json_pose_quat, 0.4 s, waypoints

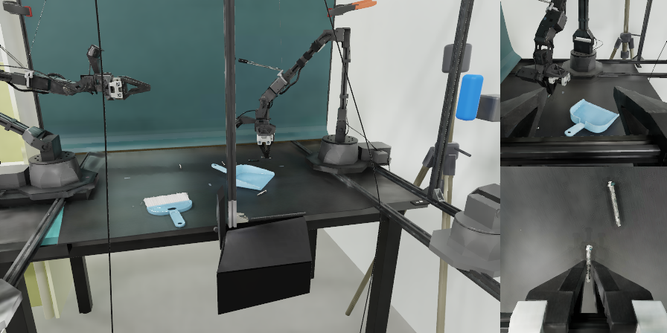R 124 -231 35, -2 -2 -100, 93 -37 -1, 3. L 0 179 309, 1 -100 0, -100 -1 3, 65. Camera -1128 133 425, 92 -22 -32, -23 -97 0
{"right": {"position": [0.124, -0.231, 0.035], "rotation": [0.002, 0.827, 0.563, -0.014], "gripper": 0.003}, "left": {"position": [0.000, 0.179, 0.309], "rotation": [0.503, 0.510, -0.491, 0.496], "gripper": 0.065}}

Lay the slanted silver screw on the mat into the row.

{"right": {"position": [0.140, -0.106, 0.042], "rotation": [0.001, 0.930, 0.366, -0.008], "gripper": 0.000}, "left": {"rotation": [0.503, 0.509, -0.492, 0.496]}}
